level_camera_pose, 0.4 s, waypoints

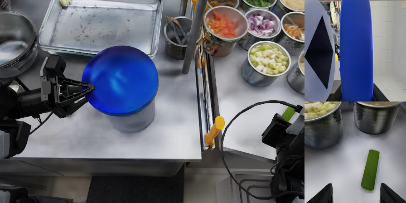R 352 577 204, 37 52 77, 89 2 -45, 51. L -142 470 241, 97 -2 23, -1 -100 -3, 24. Camera 667, 0 91 41, 100 0 0
R588644301537552577589502455051 L465617310597498523499400497024

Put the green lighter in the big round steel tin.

R591652301558549565574501433051 L465617310597498523499400497013
